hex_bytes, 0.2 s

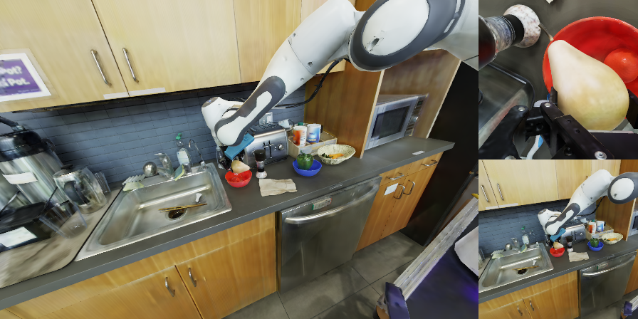R -55 356 669, 16 95 28, -75 30 -59, 66. Camera 600, -5 43 90, 99 12 0

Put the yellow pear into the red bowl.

7E780480F8027FE808B48
